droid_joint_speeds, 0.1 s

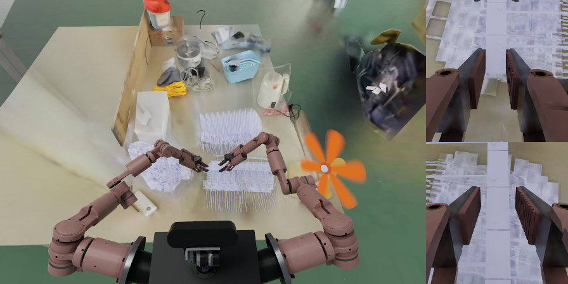R joints -42 88 98 -42 41 88 -87, 502 -83 86, -4 59 -81, 100 5 -1, 32. L joints -138 -96 129 -56 -57 60 44, 498 5 89, 3 -64 -77, -100 -5 0, 18. Camera -138 -23 1267, 57 -1 -82, -2 -100 0

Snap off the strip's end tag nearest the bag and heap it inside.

[0.02, 0.02, 0.00, 0.06, -0.02, -0.04, -0.01, 0.61, 0.00, 0.00, 0.00, 0.00, 0.00, 0.00, 0.00, 0.93]
